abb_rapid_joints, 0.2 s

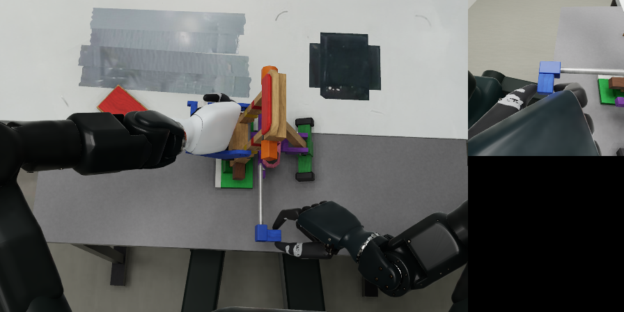R joints -90 -44 128 -50 55 20 -62, 264 -41 132, -15 82 -56, 99 13 -8, 19, tips -12 75 196, -5 113 194, -15 81 136, -37 91 130, -58 103 126. L joints -106 42 -118 -14 41 -4 -8, 452 91 150, 27 21 -94, 5 -98 -20, 39, tips 16 52 190, 26 143 188, 33 95 136, 54 101 128, 77 112 122. Camera 129 26 1140, 26 1 -96, 3 -100 0
T_ROB_R: MoveAbsJ [-89.6,-44.0,128.4,-50.3,55.4,19.7,-62.2], vmax, fine, tool0;
T_ROB_R: g_MoveTo 19.1;
T_ROB_R: Set_thumb [-12.0,75.0,195.8];
T_ROB_R: Set_index [-5.3,113.1,194.2];
T_ROB_R: Set_middle [-15.0,80.9,136.0];
T_ROB_R: Set_ring [-36.7,90.7,129.6];
T_ROB_R: Set_little [-57.8,103.0,125.8];
T_ROB_L: MoveAbsJ [-106.1,42.4,-118.4,-13.5,41.3,-4.0,-7.6], vmax, fine, tool0;
T_ROB_L: g_MoveTo 39.1;
T_ROB_L: Set_thumb [16.5,51.7,189.8];
T_ROB_L: Set_index [26.1,143.1,187.9];
T_ROB_L: Set_middle [32.6,94.6,135.6];
T_ROB_L: Set_ring [54.4,101.1,127.6];
T_ROB_L: Set_little [76.6,111.8,121.9];

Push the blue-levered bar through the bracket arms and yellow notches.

T_ROB_R: g_MoveTo 0.0;
T_ROB_L: MoveAbsJ [-105.9,41.3,-118.3,-13.2,41.1,-3.4,-8.1], vmax, fine, tool0;
T_ROB_L: g_MoveTo 0.0;
T_ROB_L: Set_index [26.2,143.0,187.9];
